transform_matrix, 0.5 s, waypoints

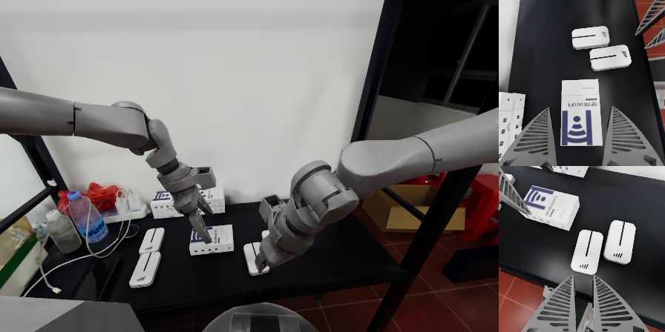R 121 3 67, 29 22 -93, 49 -87 -5, 31. L 243 185 82, 10 -31 -94, -99 -16 -5, 104. Base. Camera -241 27 557, 89 4 -46, 5 -100 -1
right matrix: 0.821 0.490 0.294 0.121 0.440 -0.870 0.220 0.003 0.363 -0.051 -0.930 0.067; gripper: 0.031
left matrix: 0.132 -0.986 0.100 0.243 -0.937 -0.157 -0.312 0.185 0.323 -0.053 -0.945 0.082; gripper: 0.104
base: 0.000 0.000 0.000

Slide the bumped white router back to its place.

right matrix: 0.876 0.363 0.317 0.114 0.333 -0.932 0.147 0.006 0.349 -0.023 -0.937 0.056; gripper: 0.020
left matrix: 0.132 -0.986 0.102 0.243 -0.937 -0.158 -0.311 0.189 0.323 -0.054 -0.945 0.096
